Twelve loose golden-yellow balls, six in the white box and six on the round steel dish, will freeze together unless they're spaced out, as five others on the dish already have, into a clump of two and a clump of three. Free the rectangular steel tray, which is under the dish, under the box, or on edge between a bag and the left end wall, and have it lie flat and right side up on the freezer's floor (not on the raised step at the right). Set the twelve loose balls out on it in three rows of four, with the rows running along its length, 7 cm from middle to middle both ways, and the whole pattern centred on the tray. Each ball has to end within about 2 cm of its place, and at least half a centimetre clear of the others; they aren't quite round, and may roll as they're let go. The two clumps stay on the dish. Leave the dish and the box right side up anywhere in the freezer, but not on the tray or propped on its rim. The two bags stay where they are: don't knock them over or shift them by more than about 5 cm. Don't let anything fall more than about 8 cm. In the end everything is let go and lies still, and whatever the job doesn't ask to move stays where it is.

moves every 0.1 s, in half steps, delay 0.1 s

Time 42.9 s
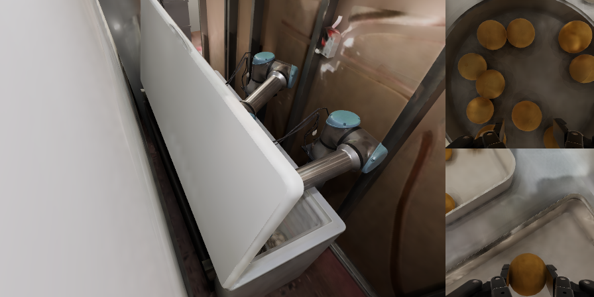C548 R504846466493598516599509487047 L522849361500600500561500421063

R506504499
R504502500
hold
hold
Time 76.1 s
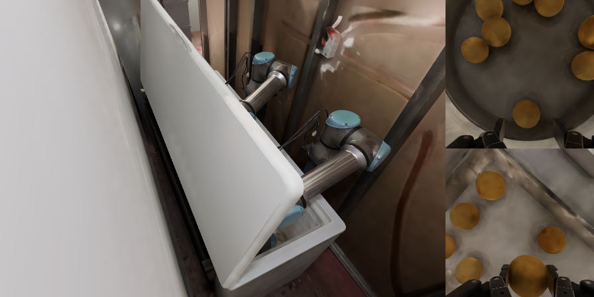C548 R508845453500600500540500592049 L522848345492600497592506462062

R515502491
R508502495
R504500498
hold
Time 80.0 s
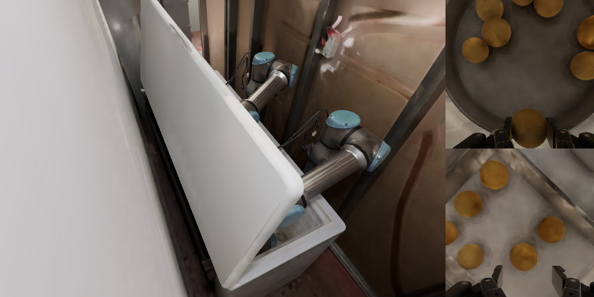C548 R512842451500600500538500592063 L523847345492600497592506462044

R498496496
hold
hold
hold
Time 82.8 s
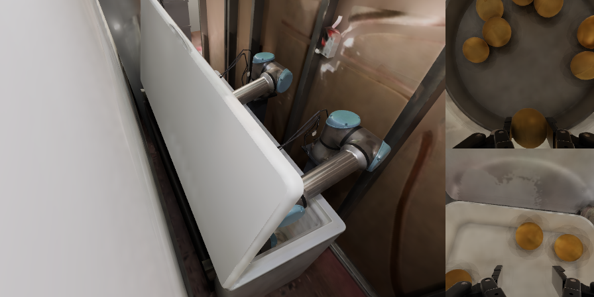C548 R470846514488589545590491543063 L522847345492600497592506462044

R487496539507512504500
R493498519503506502500
R496498510
R498500503
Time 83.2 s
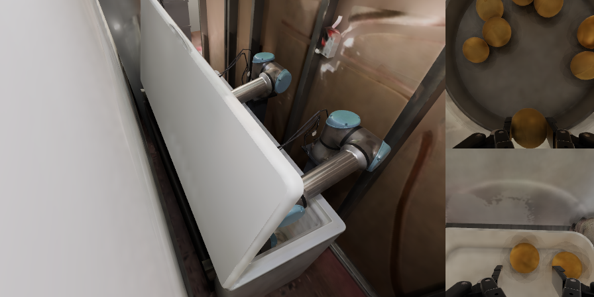C548 R468845521489586549593491537063 L522847345492600497592506462044

hold
hold
L490500512500506500490
L462500552500522500490
L426500612501548498490
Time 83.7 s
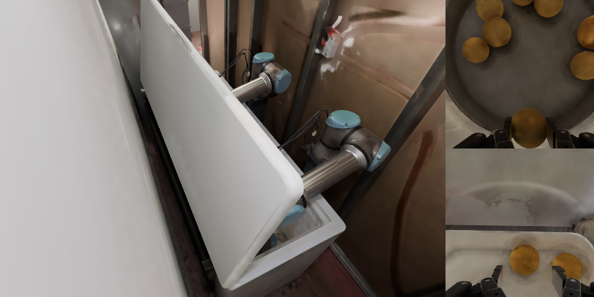C548 R468845521489586549593491536063 L522847345492600497592506461044

L388500683501576498490
L365500753503602499490
L389498714503586499490
L389498759502600501490
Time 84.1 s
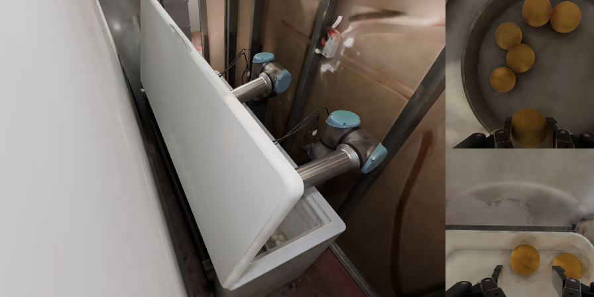C548 R468845521489586549593491536063 L511847364492600499579506438044

L424496693502574501490
L424496741502590501490
L436496779502604501490
L451496732502586501490
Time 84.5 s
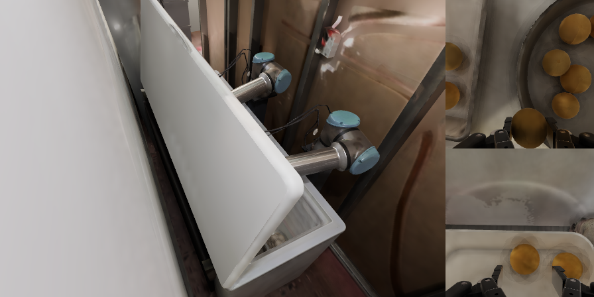C548 R468845521489586549593491536063 L500848391493600503551506414044

L462496756502594501490
L481494753502594501490
L493494742502590501490
L499494699502574501490
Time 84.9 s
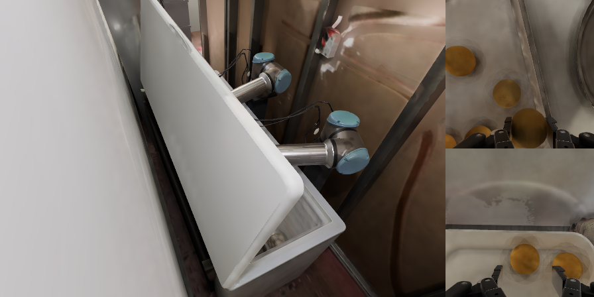C548 R468845521489586549593491536063 L496848422495600506514507401044

L503494637502550501490
L499496583502530501490
L498496544502516501490
L495496523500508500490
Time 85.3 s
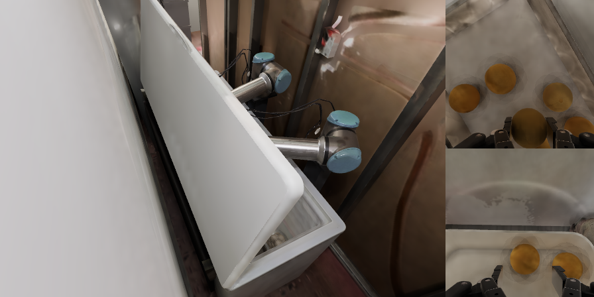C548 R468845521489586549593491536063 L496848440497600508490507401044

L494496513
L495496508
L492496505
L494496501
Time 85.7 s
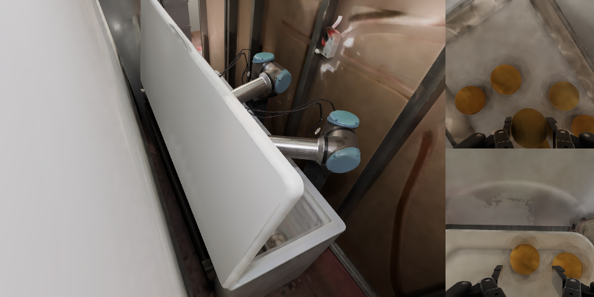C548 R468845521489586549593491536063 L497847443498600508487508401044

L496498500
hold
hold
hold
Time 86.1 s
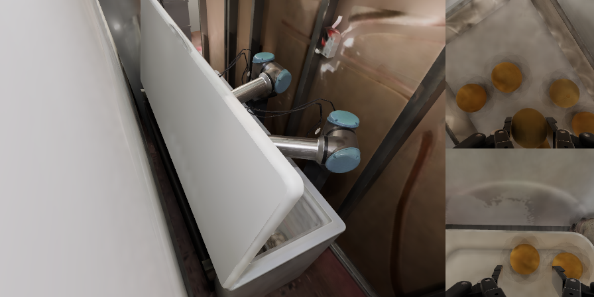C548 R468845521489586549593491536063 L496847443497600508487507401044

hold
R498508506
R497518512
R495526516
R494532517
R494534520 L502512501
R494536520 L501522503
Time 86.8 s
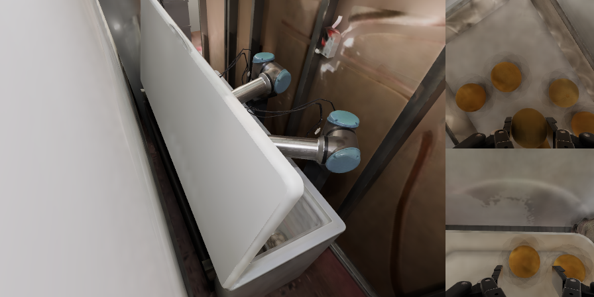C548 R468848523489586549593491536063 L496847443497600508487507401044

R494536520 L501532503
R493536522 L502540504
R493536522 L502542504
R493536522 L504544505
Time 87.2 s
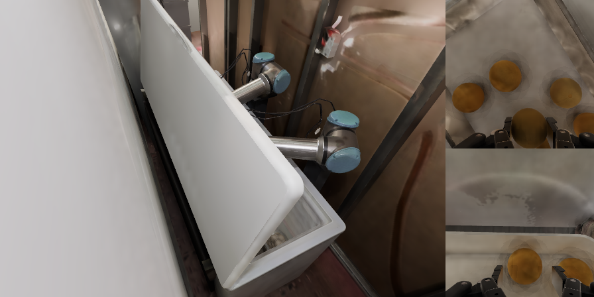C548 R467852525489586549593491536063 L495850443497600508487507401044

R494536520 L504546505
R495534518 L502546504
R495530516 L502544504
R496526514 L502542504
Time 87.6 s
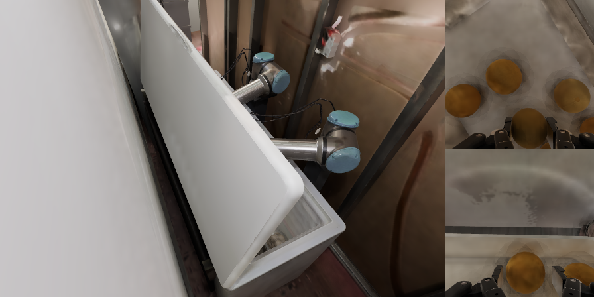C548 R466857528489586549593491536063 L495855443497600508487507401044

R496518510 L502538504
R496512507 L503534502
R498506503500500500460 L503524502500500500519
R497500501500500500460 L503518502500500500519
